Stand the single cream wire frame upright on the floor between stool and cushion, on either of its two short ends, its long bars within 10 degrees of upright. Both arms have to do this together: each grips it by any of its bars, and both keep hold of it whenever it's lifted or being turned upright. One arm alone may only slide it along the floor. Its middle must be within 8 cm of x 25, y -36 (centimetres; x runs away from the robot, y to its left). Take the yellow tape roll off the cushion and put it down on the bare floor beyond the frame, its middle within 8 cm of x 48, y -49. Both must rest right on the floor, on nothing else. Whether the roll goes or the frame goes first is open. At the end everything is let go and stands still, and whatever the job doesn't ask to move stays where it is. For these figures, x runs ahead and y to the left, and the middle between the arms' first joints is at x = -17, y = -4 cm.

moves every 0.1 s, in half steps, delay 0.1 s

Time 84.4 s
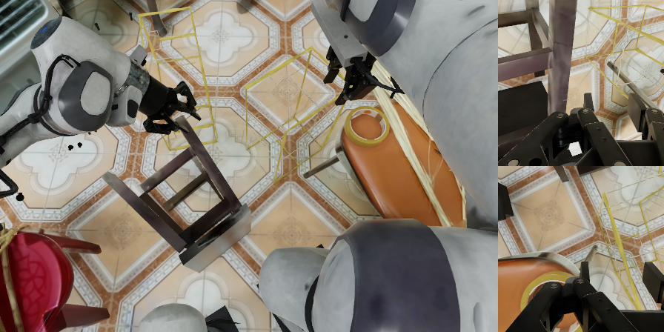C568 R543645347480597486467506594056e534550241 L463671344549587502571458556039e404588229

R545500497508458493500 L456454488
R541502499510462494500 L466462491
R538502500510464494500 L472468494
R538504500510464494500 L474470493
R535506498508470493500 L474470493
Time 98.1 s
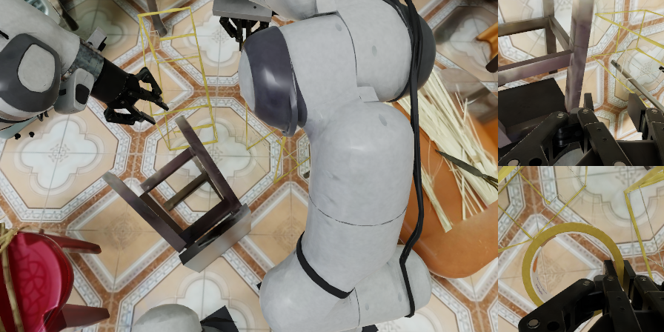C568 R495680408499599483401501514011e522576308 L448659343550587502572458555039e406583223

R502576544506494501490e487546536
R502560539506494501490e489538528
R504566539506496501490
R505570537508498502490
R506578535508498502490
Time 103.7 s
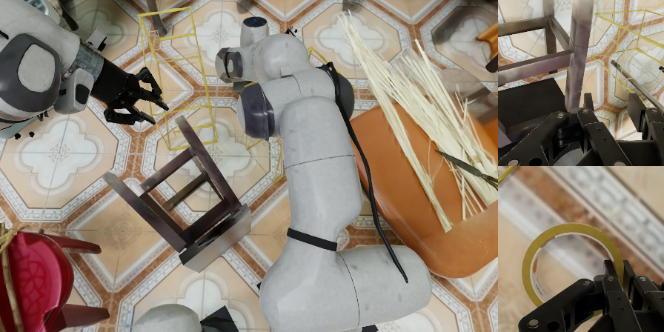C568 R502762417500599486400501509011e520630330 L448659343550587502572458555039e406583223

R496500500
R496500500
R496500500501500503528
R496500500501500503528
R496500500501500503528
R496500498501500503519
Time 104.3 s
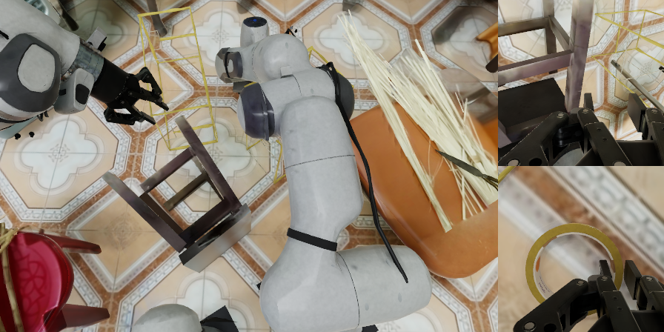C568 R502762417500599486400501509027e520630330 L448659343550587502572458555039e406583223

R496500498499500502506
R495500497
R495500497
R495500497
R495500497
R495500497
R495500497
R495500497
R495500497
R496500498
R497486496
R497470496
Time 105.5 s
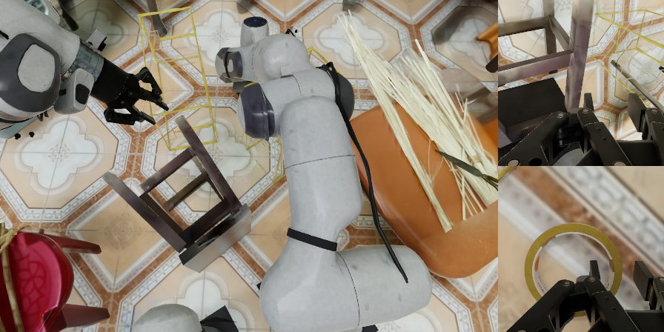C568 R501762417499599486400500509039e520629330 L448659343550587502572458555039e406583223

R497436496
R498402495
R499366488
R501342478
R503336470
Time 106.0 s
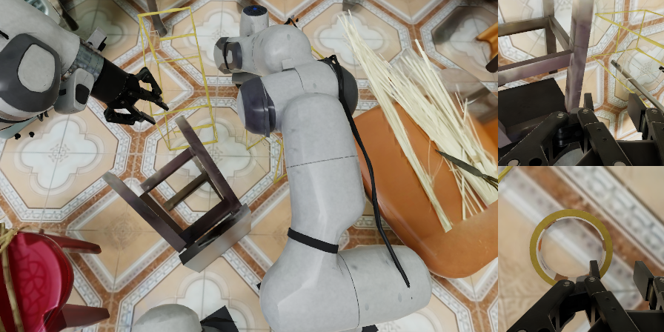C568 R501751421499599488400500509039e520623329 L448659343550587502572458555039e406583223

R505340464
R506364460
R506386460
R507430461
R508464464
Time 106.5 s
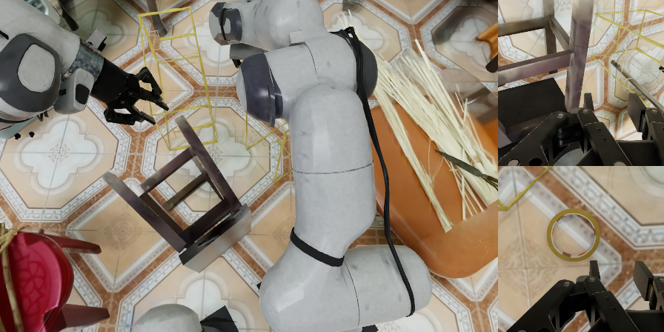C568 R500725422499599488400500509039e520605326 L448659343550587502572458555039e406583223

R506488467
R507496470
R506496476
R504492480
R506490480
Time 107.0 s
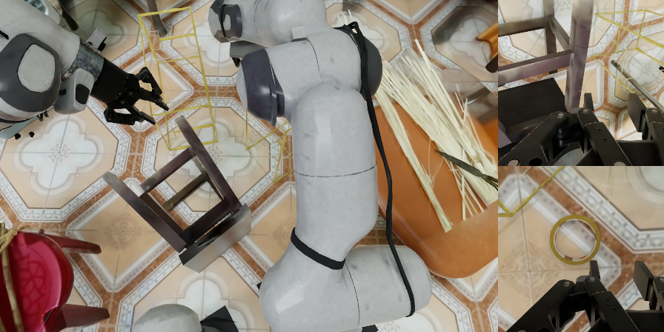C568 R500723420499599486400500509039e521602324 L448659343550587502572458555039e406583223

R505490482
R505490482
R505490482
R505490482
R505490482
R505490482
R503490486
R503492490
R503496495
hold
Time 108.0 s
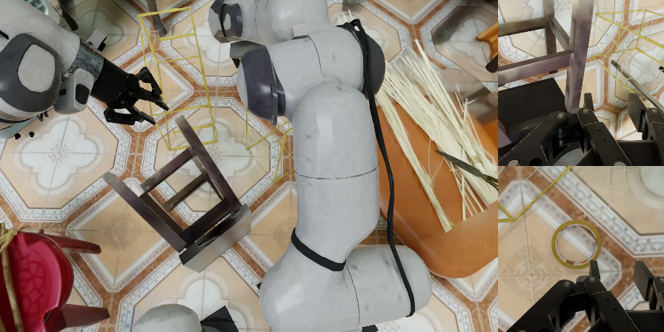C568 R501722417499599485400500508039e521600324 L448659343550587502572458555039e406583223

hold
hold
hold
hold
hold
hold
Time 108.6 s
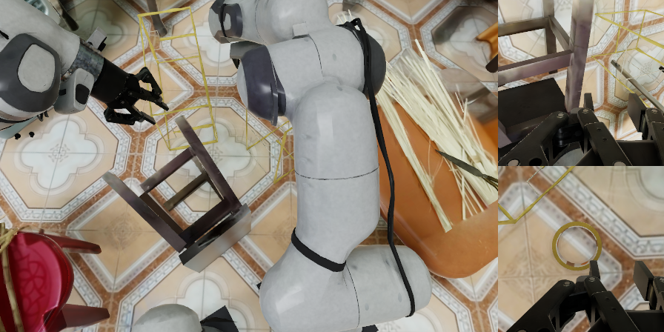C568 R501722417499599485400500509039e521600323 L448659343550587502572458555039e406583223

hold
hold
hold
hold
hold
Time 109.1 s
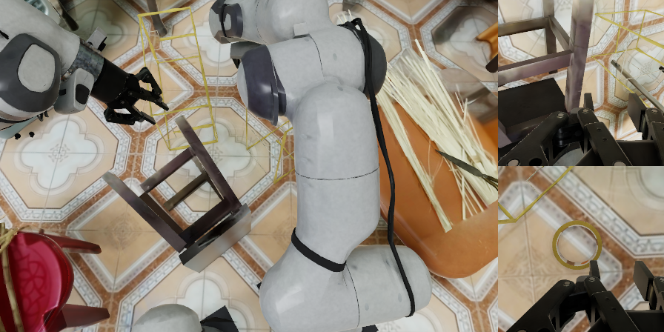C568 R501722417499599486400500509039e521599323 L448659343550587502572458555039e406583223

hold
hold
hold
hold
hold
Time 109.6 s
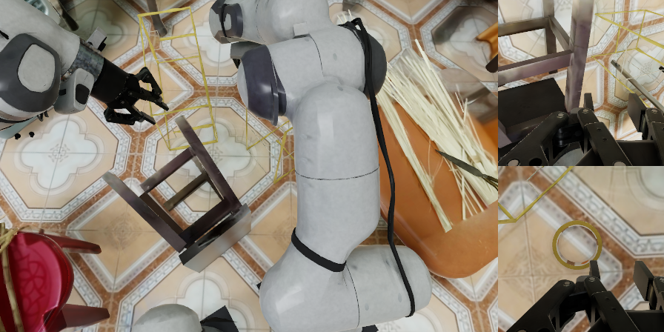C568 R501722417499599486400500509039e521599323 L448659343550587502572458555039e406583223

hold
hold
hold
hold
hold
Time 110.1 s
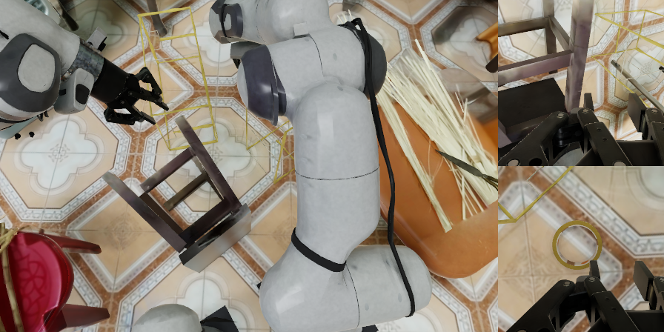C568 R501722417499599486400500509039e521599323 L448659343550587502572458555039e406583223

done
